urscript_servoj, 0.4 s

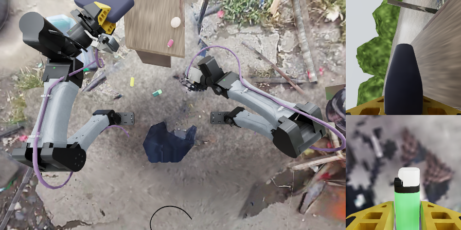R joints 39 77 33 -21 -2 -34, 214 -129 36, 31 29 -90, 92 -31 22, 19. L joints 0 65 46 12 48 80, 341 185 318, 66 -75 -8, -24 -12 -96, 16. Camera 47 -6 725, -4 0 -100, -1 -100 0
servoj([0.6870, 1.3387, 0.5831, -0.3740, -0.0276, -0.5991]) # right
rq_move(203) # right
servoj([-0.0017, 1.1286, 0.8049, 0.2099, 0.8434, 1.3886]) # left
rq_move(211) # left

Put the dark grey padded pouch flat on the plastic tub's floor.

servoj([1.0021, 1.6480, 1.0226, -0.5169, 0.0732, -0.5988]) # right
rq_move(255) # right
servoj([0.1983, 1.2805, 1.1307, -0.3421, 0.4674, 1.0063]) # left
rq_move(255) # left
